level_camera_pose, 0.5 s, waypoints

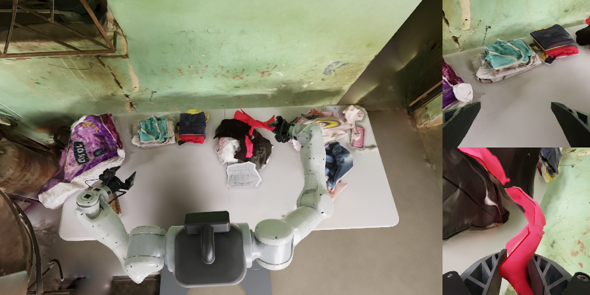R 256 1158 585, -55 68 49, -42 -73 54, 20. L -459 1130 331, 28 61 74, 94 1 -35, 80. Camera 1321, 0 93 37, 100 1 0
R564790396445568549458427554020 L385782333528561574594501465080

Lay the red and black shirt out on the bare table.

R548743386434564539446424536000
